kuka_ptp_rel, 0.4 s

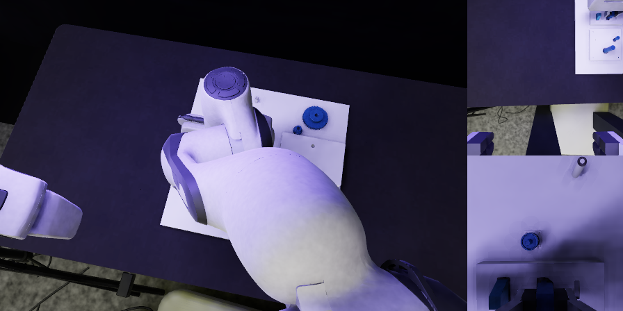R joints 23 44 2 -102 -3 146 71, 588 28 38, 0 0 -100, 2 -100 0, 12. L joints 0 -38 0 -159 0 120 45, 326 253 314, -1 -1 -100, 1 -100 1, 78. Camera 305 -50 807, 33 7 -94, 22 -98 0

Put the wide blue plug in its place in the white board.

R: PTP_REL {A1 0.11, A2 0.44, A3 -0.03, A4 -0.43, A5 -0.03, A6 0.87, A7 0.12}
R: GRIP(0.0)
L: GRIP(78.0)
